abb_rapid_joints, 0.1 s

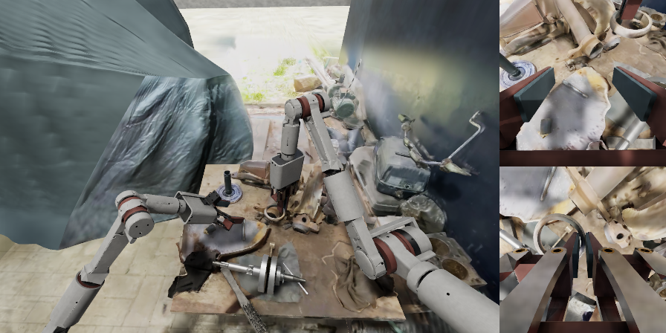R joints 155 -104 -103 -63 9 129 -9, 582 -90 172, 0 0 -100, 55 -84 0, 7. L joints -103 -87 132 -124 -17 82 3, 571 56 161, 44 -61 -66, -82 -58 0, 68. Torso joints 258. Base. Camera 111 -1 729, 76 1 -64, 0 -100 -2
T_ROB_R: MoveAbsJ [155.3,-104.2,-103.5,-63.5,8.7,129.3,-9.2], vmax, fine, tool0;
T_ROB_R: g_MoveTo 7.3;
T_ROB_L: MoveAbsJ [-103.3,-86.9,132.2,-124.4,-17.5,82.4,2.9], vmax, fine, tool0;
T_ROB_L: g_MoveTo 67.9;
Set_torso [258.0];
Set_base [0.0,0.0,0.0];

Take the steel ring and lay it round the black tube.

T_ROB_R: MoveAbsJ [155.2,-104.4,-103.6,-63.1,8.5,128.5,-9.1], vmax, fine, tool0;
T_ROB_R: g_MoveTo 0.0;
T_ROB_L: MoveAbsJ [-100.0,-84.3,139.5,-125.8,-13.7,68.9,-2.1], vmax, fine, tool0;
T_ROB_L: g_MoveTo 78.2;
Set_torso [264.1];
